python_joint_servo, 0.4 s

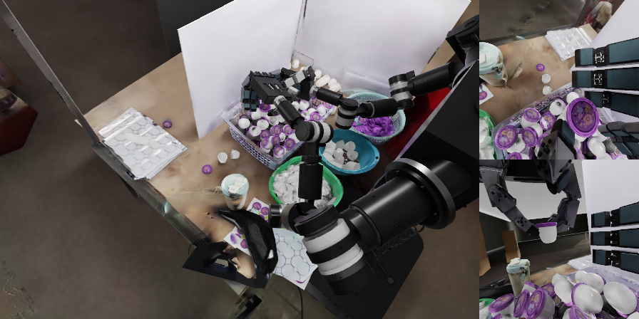R joints 122 -77 -136 -75 134 -54 -18, 529 -33 326, -4 100 8, -67 -9 74, 70, tips -113 -53 138, -126 -133 138, -102 -154 138, -78 -173 131. L joints -106 -92 -58 102 -146 50 -6, 504 55 302, 0 32 -95, 97 21 8, 26, tips -112 65 131, -110 114 128, -71 114 125, -50 134 118. Camera 53 681 1208, 35 -38 -86, -74 -68 0
right.servo_j([2.132, -1.339, -2.380, -1.311, 2.340, -0.951, -0.309])
right.gripper.move(0.070)
right.move_thumb(-0.113, -0.053, 0.138)
right.move_index(-0.126, -0.133, 0.138)
right.move_middle(-0.102, -0.154, 0.138)
right.move_ring(-0.078, -0.173, 0.131)
left.servo_j([-1.856, -1.608, -1.018, 1.781, -2.541, 0.869, -0.103])
left.gripper.move(0.026)
left.move_thumb(-0.112, 0.065, 0.131)
left.move_index(-0.110, 0.114, 0.128)
left.move_middle(-0.071, 0.114, 0.125)
left.move_ring(-0.050, 0.134, 0.118)

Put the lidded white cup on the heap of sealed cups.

right.servo_j([2.101, -1.280, -2.352, -1.390, 2.377, -0.946, -0.338])
right.gripper.move(0.069)
right.move_ring(-0.079, -0.174, 0.131)
left.servo_j([-1.855, -1.621, -1.004, 1.735, -2.521, 0.842, -0.111])
left.gripper.move(0.025)
left.move_thumb(-0.112, 0.064, 0.132)
left.move_middle(-0.072, 0.114, 0.125)
